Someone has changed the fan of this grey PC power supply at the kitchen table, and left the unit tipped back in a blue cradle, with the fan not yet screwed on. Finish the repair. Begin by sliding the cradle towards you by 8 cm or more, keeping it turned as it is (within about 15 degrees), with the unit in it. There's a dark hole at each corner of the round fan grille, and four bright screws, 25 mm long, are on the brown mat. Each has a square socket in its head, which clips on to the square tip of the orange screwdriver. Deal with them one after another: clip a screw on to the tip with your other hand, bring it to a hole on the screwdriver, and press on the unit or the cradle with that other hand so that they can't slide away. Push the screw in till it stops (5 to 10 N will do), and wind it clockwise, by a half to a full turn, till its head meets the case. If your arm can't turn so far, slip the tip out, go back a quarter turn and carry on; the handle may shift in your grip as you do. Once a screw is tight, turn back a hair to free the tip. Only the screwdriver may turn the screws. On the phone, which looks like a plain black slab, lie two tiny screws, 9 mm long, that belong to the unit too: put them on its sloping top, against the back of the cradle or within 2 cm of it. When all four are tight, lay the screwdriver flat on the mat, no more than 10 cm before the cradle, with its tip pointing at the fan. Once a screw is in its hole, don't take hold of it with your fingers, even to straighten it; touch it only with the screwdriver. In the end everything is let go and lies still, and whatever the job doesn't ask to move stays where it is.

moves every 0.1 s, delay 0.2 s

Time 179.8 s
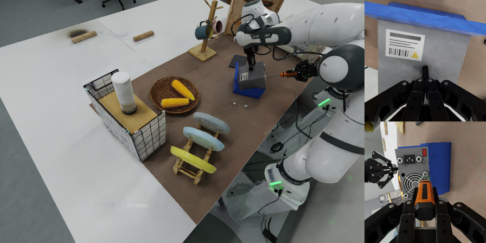C556 R665649435419552525542583463025e804571394 L618656447538592491508507599000e629561343

R496499498452527511490 L508506496497501499500
R496499498452527511490 L508506496497501499500
R496498498452527512490 L508506496497501499500
R496498499453527512490 L508506496497501499500
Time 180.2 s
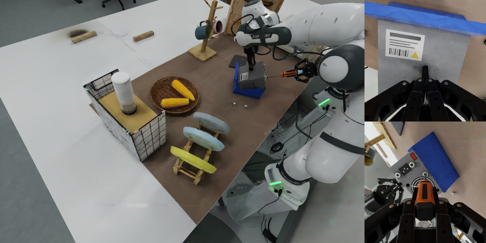C556 R665649435419554523517559421025e802567397 L618656447538592491508507599000e629561343

R496498499453527513490 L508506496497501499500
R496498500453527513490 L508506496497501499500
R496498500453528514490 L508506496497501499500
R497499501453528513490 L508506496497501499500
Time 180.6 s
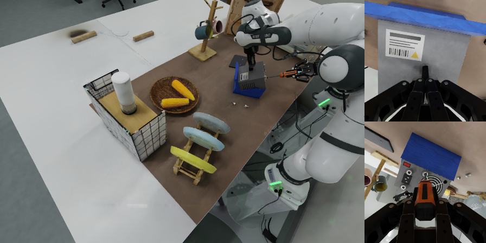C556 R664649434419554522491525404025e802566399 L618656447538592491508507599000e629561343

R497500502453528513490 L508506496497501499500
R498500502453528513490 L508506496497501499500
R498500502459524511490 L508506496497501499500
R498501502465520510490 L508506496497501499500
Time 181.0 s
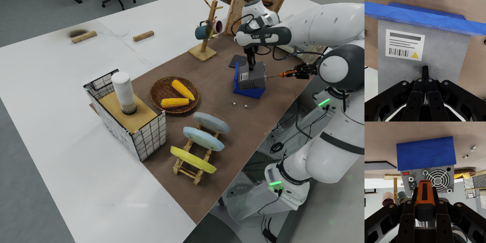C556 R664649434418554521461475411025e802566399 L618656447538592491508507599000e629561343

R498501502469518508490 L508506496497501499500
R499502501470517508490 L508506496497501499500
R499502501477512506490 L508506496497501499500
R499502501484508505490 L508506496497501498500
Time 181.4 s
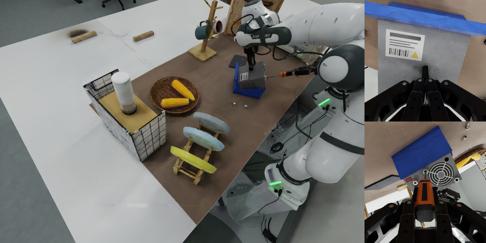C556 R664648435418553521451454426025e802566399 L618656447538592491508507599000e629561343

R499502501489505503490 L508506496497501498500
R499502501491504503490 L508506496497501498500
R499502501492503503490 L508506496497501498500
R499502501492503502490 L508506496497501498500
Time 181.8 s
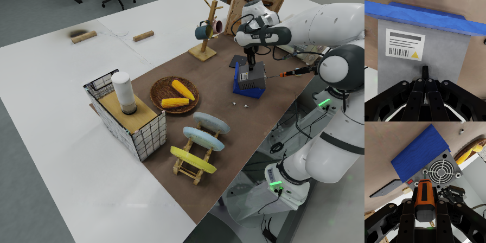C556 R664648434418553521449447432026e802566399 L618656447538592491508507599000e629561343

R499502501492503502490 L508506496497501498500
R499502501492503502490 L508506496497501498500
R499502501493503502490 L508506496497501498500
R499502501493503502490 L508506496497501498500
R499502501493503502490 L508506496497501498500
R499502501493503502490 L508506496497501498500
R499502501493503502490 L508506496497501498500
R499502501500499501490 L508506496497501498500
R499501500507495499490 L508506496497501498500
R499501500514491498490 L508506496497501498500
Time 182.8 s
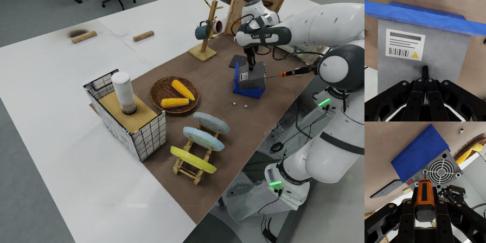C556 R664648434418553521448447433026e802566399 L618656447538592491508507599000e629561343

R499501500519488497490e507513486 L508506496497501498500
R499501500522486496490 L508506496497501498500
R499501500523485496490 L508506496497501498500
R499501500515489498490 L508506496497501498500
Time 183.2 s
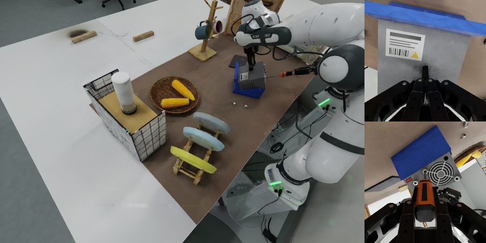C556 R663648434418553522455464418026e803568397 L618656447538592491508507599000e629561343

R499502500509493499490 L508506496497501498500
R500501500499499501490e505507493 L508506496497501498500
R500501500491504503490e504505496 L508506496497501498500
R503500499491505503490 L508506496497501498500
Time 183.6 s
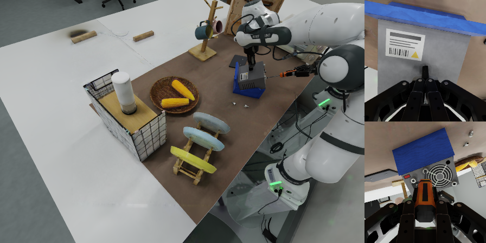C556 R663648434418553522458471414025e803569395 L618656447538592491508507599000e629561343

R506498499493503503490 L508506496497501498500
R511495497496501502490 L508506496497501498500
R516492496497500502490 L508506496497501498500
R516492496 L508506496497501498500
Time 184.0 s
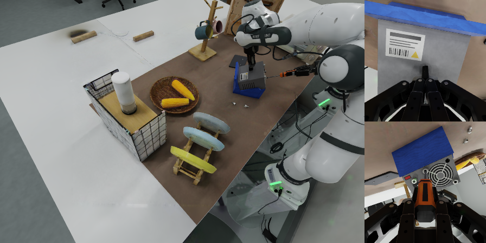C556 R663648434418553522455465418025e804569396 L618656447538592491508507599000e629561343

R514493496 L508506496497501498500
R511494496 L508506496497501498500
R510495497 L508506496497501498500
R509495497 L508506496497501498500
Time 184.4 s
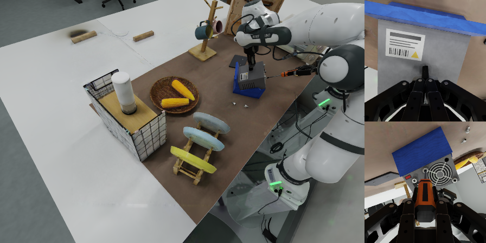C556 R665647434418553521456464418025e806569397 L618656447538592491508507599000e629561343

R509495497 L508506496497501498500
R508496498 L508506496497501498500
R507497500 L508506496497501498500
R505499503 L508506496497501498500
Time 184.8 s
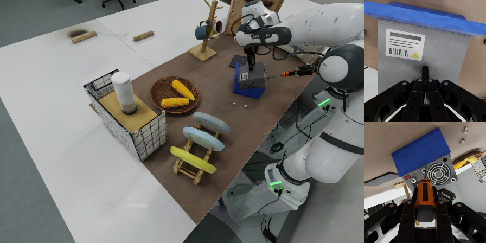C556 R666646433417552520457462418025e808569398 L618656447538592491508507599000e629561343

R502500504 L508506496497501498500
R500501504 L508506496497501498500
R499501502 L508506496497501498500
R499501501 L508506496497501498500
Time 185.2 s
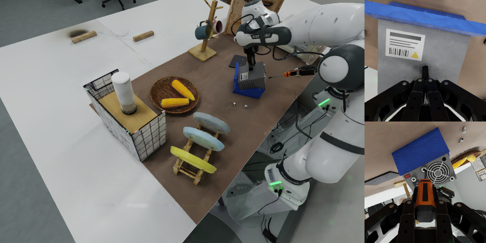C556 R668646433417552520457462418025e810570398 L618656447538592491508507599000e629561343

L508506496497501498500
L508506496497501498500
L508506496497501498500
L508506496497501498500
L508506496497501498500
L508506496497501498500
L508506496497501498500
L508506496497501498500
L508506496497501498500
L508506496497501498500
L508506496497501498500
R499501499 L508506496497501498500
L508506496497501498500
L508506496497501498500
L508506496497501498500
L508506496497501498500
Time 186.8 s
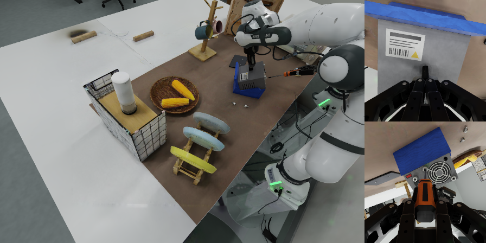C556 R668646434417552521456462419025e810570398 L618656447538592491508507599000e629561343

L508506496497501498500
L508506496497501498500
R495488504500494505490 L498494498498501499500
R491476509500489510490 L488481500500501500500
R487466515499484516490 L481480492501505502530
R489461519499481519490 L474480484503509504530
R491464520499481520490 L471486470503513506528
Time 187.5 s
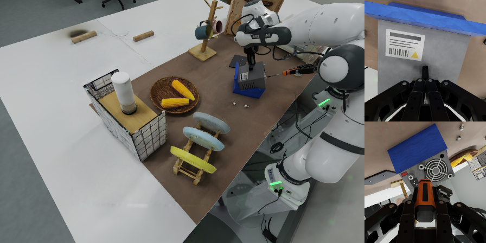C556 R664642435413548514464459416025e811571398 L617656447538592492509506599002e630561342

R492467521500481521490 L471494458503516508516
R496475517500486517490 L477497459502514508500
R493480519500486517490 L479498456503515510500
R490483519499485517490 L478496455504516511500
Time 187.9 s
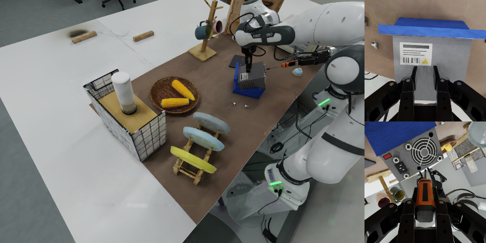C556 R659634441406533497487453413025e812574395 L610655440534594491522501598030e632559338

R491486517499488515490 L480495460504514510500
R488490523499487516490 L478495457504514511500
R484493523498485517490e439458530 L477496455505516512500
R486496519498488514490e447458536 L480496462504513510500
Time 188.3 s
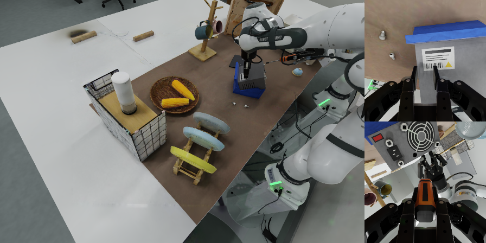C556 R655630446403520484505452412025e803572393 L606656430526596491536499593030e638555331

R483497525497487514490 L481503461504515510500
R478496524496484516490 L480509461505517511500
R480495517496487513490 L484507470503513509500
R478493521495487514490 L485512471503513510500
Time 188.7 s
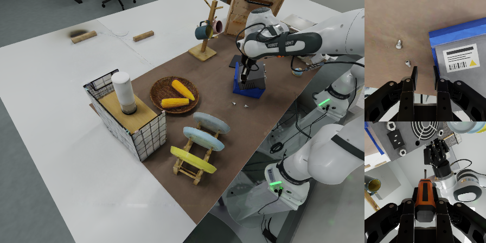C556 R652629453405507471523454414025e788563401 L601659420518598494550497587030e645552325

R479491517496487515490 L486514475503514510500
R480490513496486515490 L486516477504514509500
R485491508496490512490 L488515479503512508500
R490494502497494508490 L489511483502510507500
